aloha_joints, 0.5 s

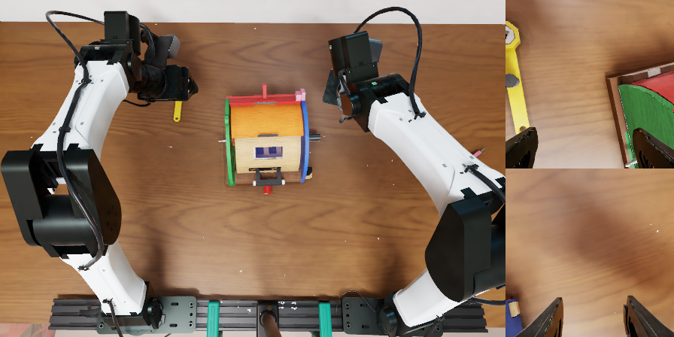R joints 18 106 81 -32 23 26, 466 -173 150, 61 -21 -77, -28 -96 5, 38. L joints 1 116 93 -46 26 3, 472 193 126, 35 -41 -84, -18 -91 37, 60. Camera 63 34 786, 32 0 -95, 1 -100 0
[0.011, 2.017, 1.631, -0.809, 0.454, 0.051, 0.66, 0.319, 1.854, 1.420, -0.551, 0.397, 0.447, 0.42]

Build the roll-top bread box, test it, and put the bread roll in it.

[0.011, 2.017, 1.631, -0.809, 0.454, 0.051, 0.66, 0.167, 1.807, 1.336, -0.513, 0.347, 0.452, 0.42]
